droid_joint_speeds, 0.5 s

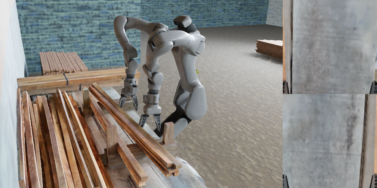R joints 46 -48 -149 -146 72 -54 -11, 142 -199 78, 9 0 -100, 99 5 9, 119. L joints -43 33 143 -144 -101 46 31, 123 145 81, 10 0 -100, -99 -5 -10, 119. Base. Camera 756 1646 908, -34 -88 -34, -93 36 0

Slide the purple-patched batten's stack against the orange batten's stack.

[0.00, 0.00, 0.00, -0.01, 0.00, -0.01, -0.01, 0.00, -0.01, 0.01, 0.00, -0.01, 0.00, 0.00, 0.00, 0.00, 0.000, 0.000, 0.000]
